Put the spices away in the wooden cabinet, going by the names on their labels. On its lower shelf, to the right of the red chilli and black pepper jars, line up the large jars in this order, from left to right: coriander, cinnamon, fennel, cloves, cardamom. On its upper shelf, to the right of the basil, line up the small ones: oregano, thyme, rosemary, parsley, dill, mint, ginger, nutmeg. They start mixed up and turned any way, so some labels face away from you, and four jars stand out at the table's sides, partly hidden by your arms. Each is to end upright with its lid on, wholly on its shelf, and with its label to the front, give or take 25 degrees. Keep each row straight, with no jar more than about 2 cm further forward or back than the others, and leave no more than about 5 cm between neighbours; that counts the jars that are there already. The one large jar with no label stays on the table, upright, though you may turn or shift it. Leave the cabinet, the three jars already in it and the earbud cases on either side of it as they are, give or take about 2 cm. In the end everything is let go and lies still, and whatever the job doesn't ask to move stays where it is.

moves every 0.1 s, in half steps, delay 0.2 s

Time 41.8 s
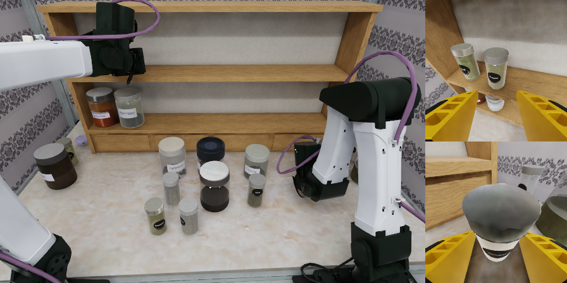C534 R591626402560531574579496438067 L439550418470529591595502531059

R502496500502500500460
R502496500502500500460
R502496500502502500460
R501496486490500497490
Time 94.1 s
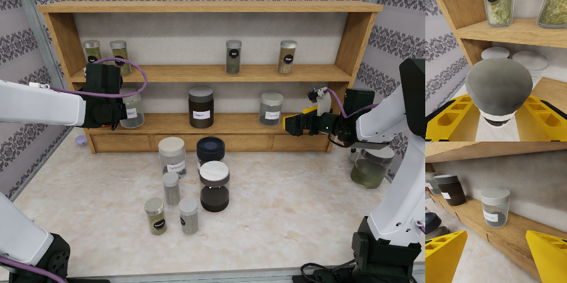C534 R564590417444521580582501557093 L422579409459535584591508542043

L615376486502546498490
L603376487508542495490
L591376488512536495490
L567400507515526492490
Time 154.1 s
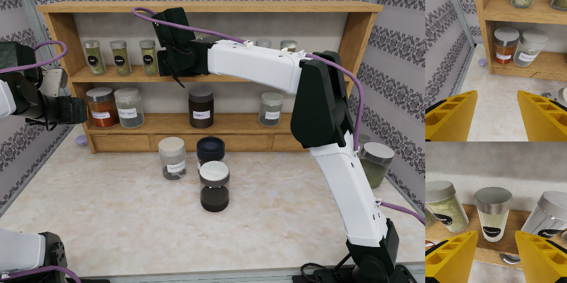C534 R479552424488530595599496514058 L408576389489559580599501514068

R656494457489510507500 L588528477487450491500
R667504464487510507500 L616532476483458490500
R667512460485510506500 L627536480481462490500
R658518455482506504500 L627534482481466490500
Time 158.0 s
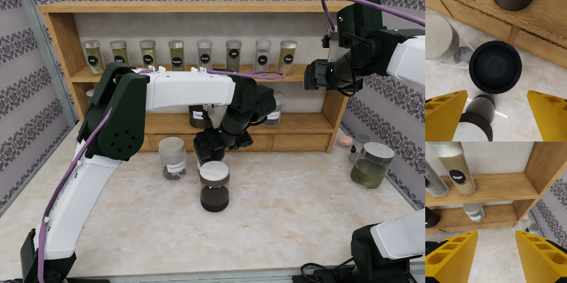C534 R573558400509554584599499490058 L505605389478587545590500543092

L500538534
L500534536
L498538534
L495542533
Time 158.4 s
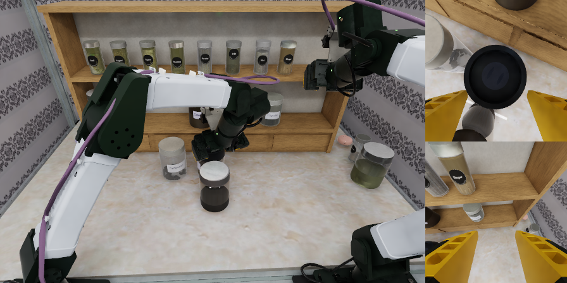C534 R573558400509554584599499490058 L503609393479587545590500543092

L495544533502502500500
L491544525498500502500
L484542518496500504500
L485532514
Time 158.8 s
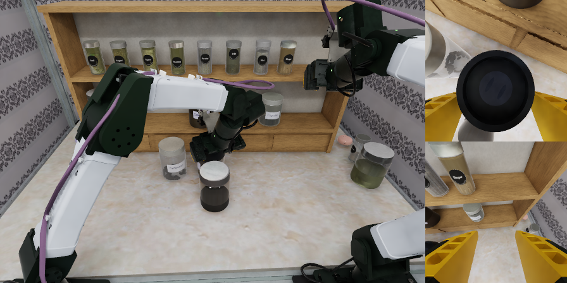C534 R573558400509554584599499490058 L501613396479587545590500543092

L491522511
L497516512
L499516510
L499516510
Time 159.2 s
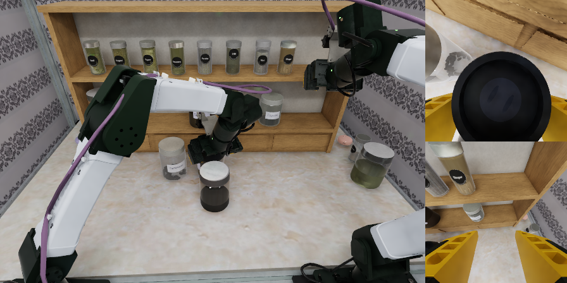C534 R573558400509554584599499490058 L499616396477587543590502544092

L499516510
L499514510
L501510508
L502506504500500500460
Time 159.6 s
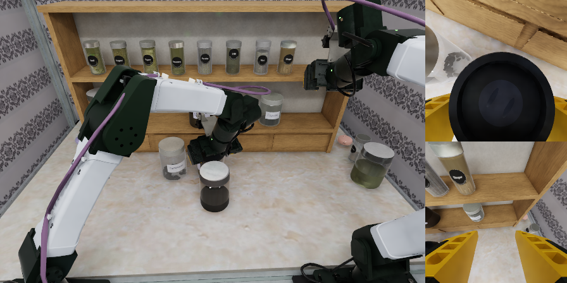C534 R573558400509554584599499490058 L499617397477587544590502543092

L502504502500500500460
L502500500500500500460
L500502498500500500460
L500502498498500500460
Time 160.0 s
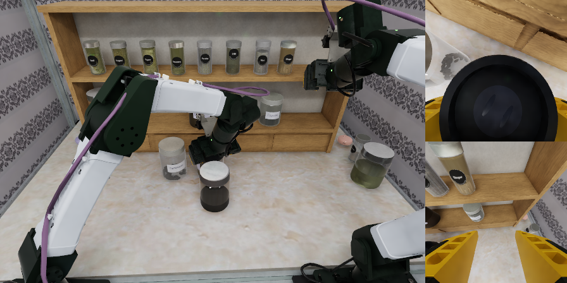C534 R573558400509554584599499490058 L499618398477587544590502543085

L495486494496500502490
L491472489494500505490
L489452487495500507490
L482432486493500509490
L485404492495500507490
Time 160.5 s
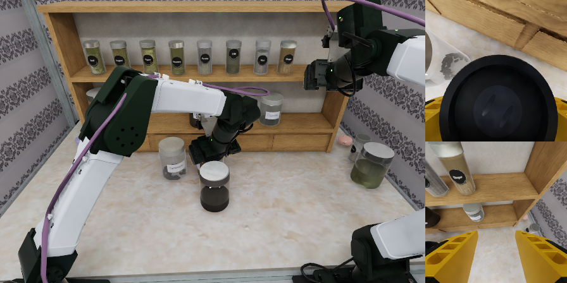C534 R573558400509554584599499490058 L499618397477587543590503543085

L488380499
L497384510510500497490
L500402516513498495490
L491434509510498499490
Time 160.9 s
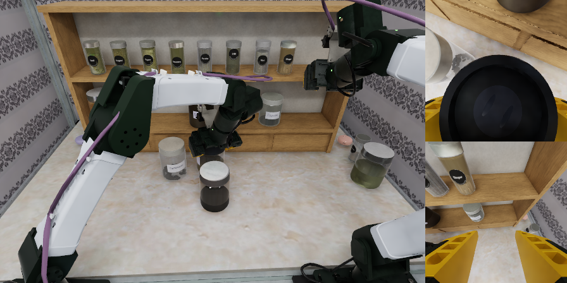C534 R573558400509554584599499490058 L499611396476589539590506542085

L489444507508498501490
L489454507508498501490
L489456507508498501490
L491456509508498499490
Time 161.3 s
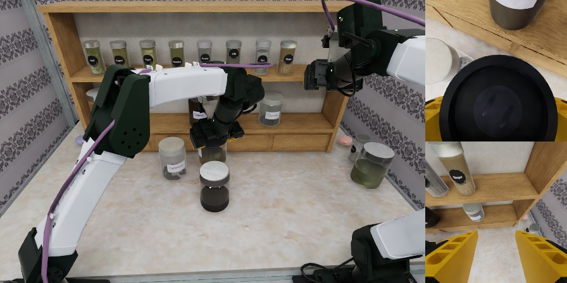C534 R573558400509554584599499490058 L501604397478589541590503542085

L491454509510498499490
L493460509510498499490
L493470507508498499490
L492474505506500501490
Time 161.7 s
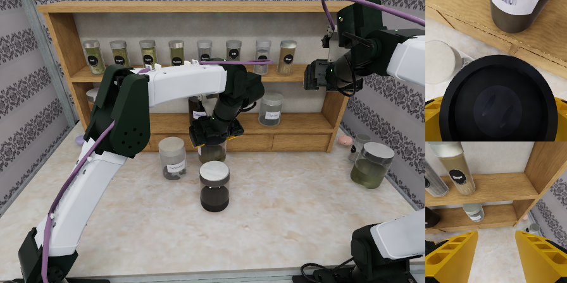C534 R573558400509554584599499490058 L500603398478588541590503543085

L494474505506500499490
L496478504506500499490
L498482502
L500484500
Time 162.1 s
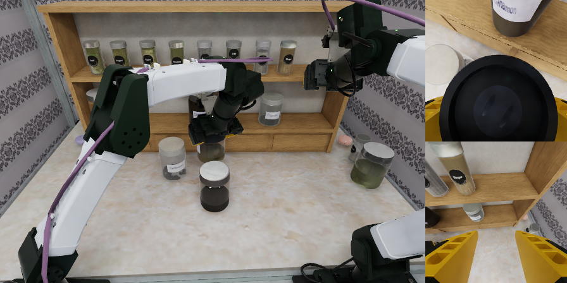C534 R573558400509554584599499490058 L500601398477588542590503543085

L500486500
L502486500
L502486500
L502488500
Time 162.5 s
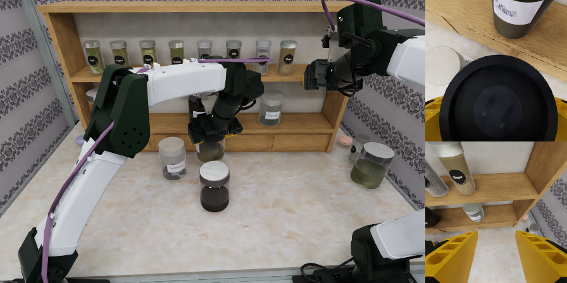C534 R573558400509554584599499490058 L499601399476587542590504543085

L502492500
hold
hold
hold
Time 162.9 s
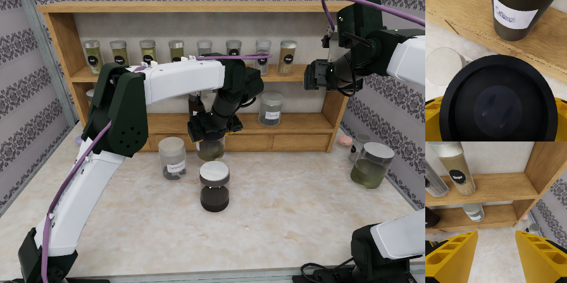C534 R573558400509554584599499490059 L499599399477587543590502543085

hold
L484474480498498500490
L466446459496496502490
L456424450498494502490
L456418446500494500490
L457432454500494500490
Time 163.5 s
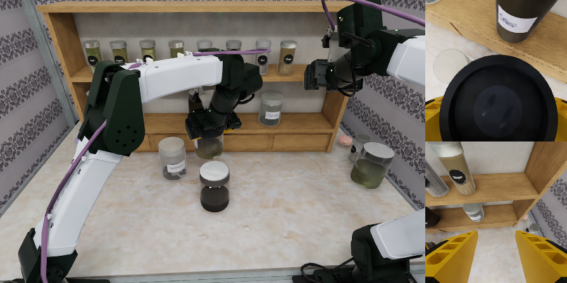C534 R573558400509554584599499490059 L497594397477587544590502543085

L458450460498494500490
L446464466498492500490
L430470469500488500490
L411480473500486498490
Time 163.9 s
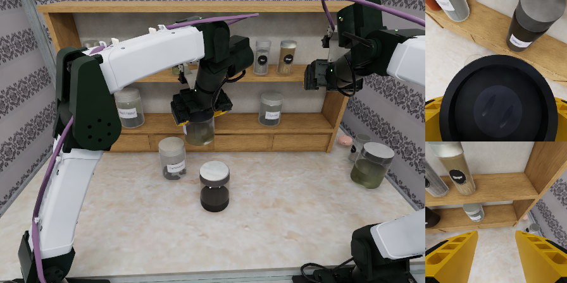C534 R573558400509554584599499490059 L491579391479586546589497545085

L396490485502484498490
L390506492502486498490
L399518495500490498490
L410526502502494498490
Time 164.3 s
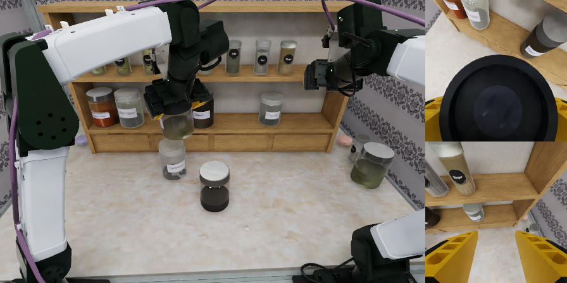C534 R573558400509554584599499490059 L478572386478586546587496549085

L418530507504496496490
L425542518507496493490
L431550530509496491490
L445576548509496491490
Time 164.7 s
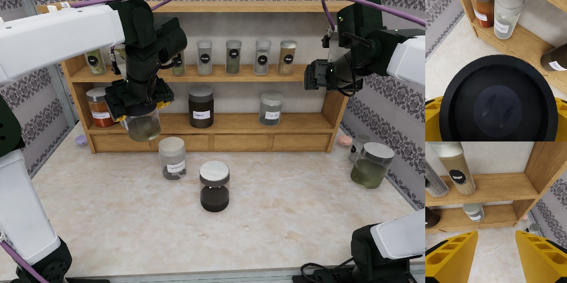C534 R573558400509554584599499490059 L454571382472585545582496557085

L458598561509498491490
L477624569507500491490
L490638572505502491490
L493634565505502491490
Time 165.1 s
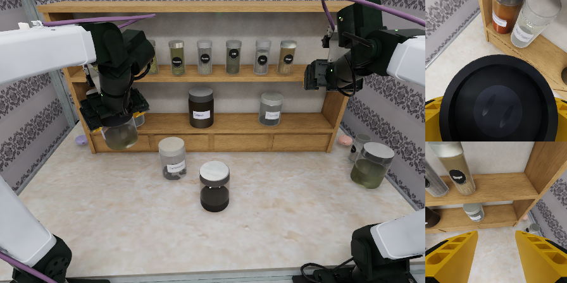C534 R573558400509554584599499490059 L439580384468584545578496562085

L490632559503500492490
L495626543499500492490
L501618526495500494490
L507602505489500495490
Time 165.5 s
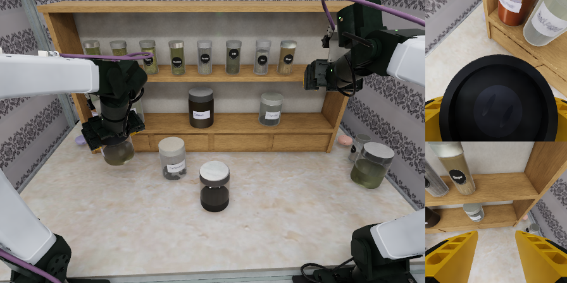C534 R573558400509554584599499490059 L433597388466584543576497565085

L507592491483502496490
L507574493487502495490
L510564497489502495490
L510556503491502495490
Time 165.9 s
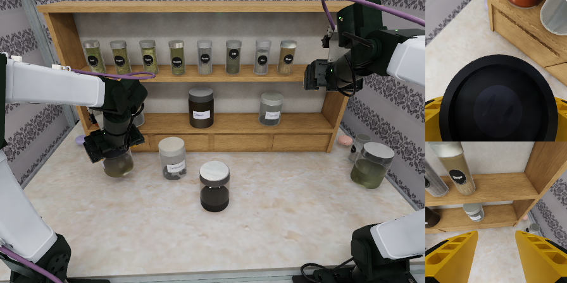C534 R573558400509554584599499490059 L431606387465585539576501565085

L513552507493500495490
L511552507493500495490
L511550505493500495490
L510544503493500495490
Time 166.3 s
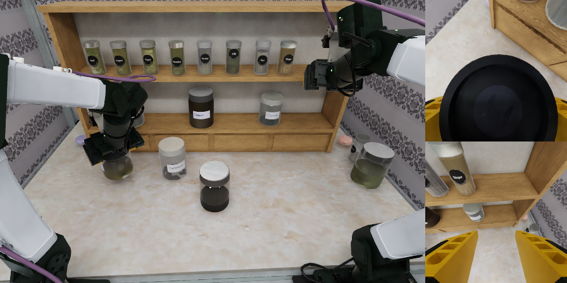C534 R573558400509554584599499490059 L431607387465585538576502565085

L508528501497500494490
L507510505
L503500506
hold
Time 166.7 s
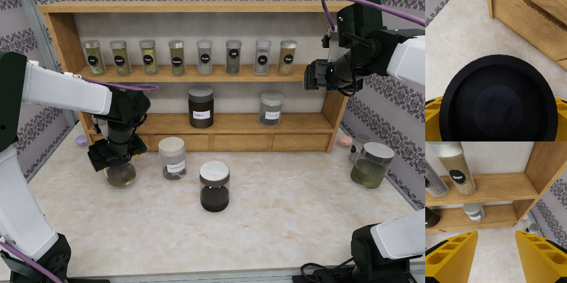C534 R573558400509554584599499490059 L432613387466587535576504565085

hold
hold
hold
hold
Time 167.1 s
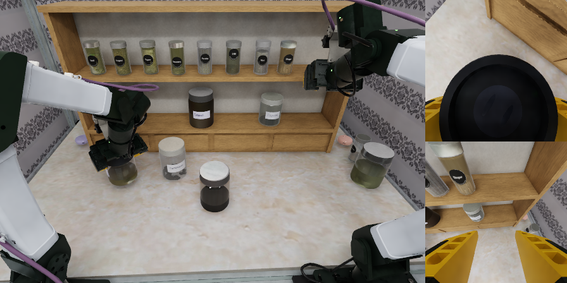C534 R573558400509554584599499490059 L433613388467587537576502564085

L503506506504500500490
L505512512508500497490
L502522504502500500490
L499530494496500502490
L499524494
L499516494
L500506498500500500514
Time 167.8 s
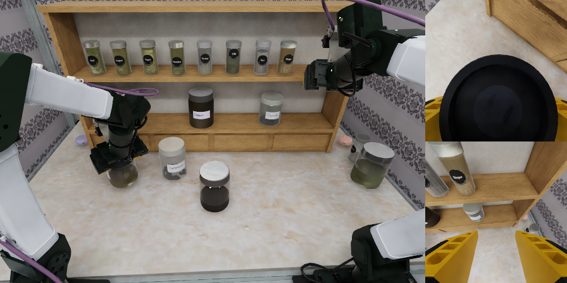C534 R573558400509554584599499490059 L433616388467587536576501565085

L502502502502500500509
L502502500500500500508
L500502496
L499504494
